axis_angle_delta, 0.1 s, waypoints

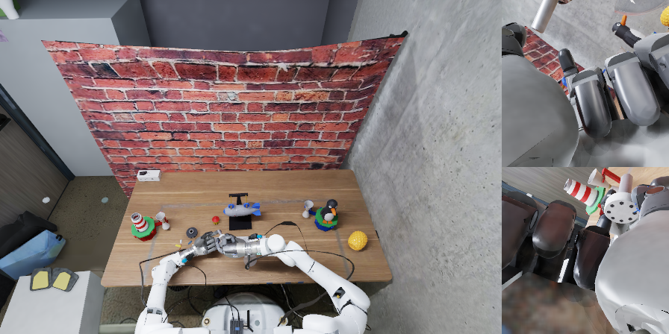R 465 91 211, 84 53 -10, 53 -85 -6, 28, tips -64 -145 228, -63 -185 229, -30 -140 134, -6 -137 140, 10 -146 127. L 500 134 178, -11 -62 77, 36 -75 -55, 37, tips -61 147 219, -61 196 220, -28 154 120, -7 157 116, 12 162 110. Camera -71 -41 1339, 65 0 -76, -2 -100 -1

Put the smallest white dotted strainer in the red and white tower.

right position: 0.0 -0.1 0.0; rotation: -0.31 -0.08 0.95 0.2; gripper: 0.0; thumb: 0.0 0.1 0.0; index: 0.0 0.1 0.0; middle: 0.0 0.0 0.0; little: 0.0 0.0 0.0
left position: 0.0 0.0 0.0; rotation: 0.68 0.37 -0.63 0.3; gripper: 3.6; thumb: 0.0 0.0 0.0; index: 0.0 0.0 0.0; middle: 0.0 0.0 0.0
